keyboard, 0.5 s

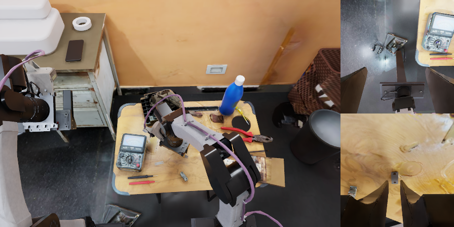R 55 824 286, 1 100 1, 49 -1 87, 17. L -311 544 270, 0 89 46, 100 -3 4, 87. Camera 847, 1 87 49, 100 -1 0

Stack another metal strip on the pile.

R> a23 r21 s5 i1 q10 x1
